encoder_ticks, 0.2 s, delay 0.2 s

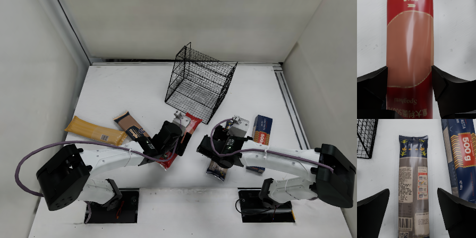R joints 61 78 46 -53 56 84, 212 -172 99, 74 -37 -56, -43 -90 2, 87. L joints -54 80 38 -3 -16 -14, 234 48 69, 62 -40 -67, -55 -84 0, 70. Camera -109 45 854, 50 0 -87, -1 -100 0
2743,2940,2575,1444,2683,3001,87,1436,2953,2485,2015,1868,1893,70

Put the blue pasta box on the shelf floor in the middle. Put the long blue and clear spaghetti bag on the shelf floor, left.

2660,2817,2510,1506,2644,2851,87,1449,3008,2525,2029,1874,1899,28
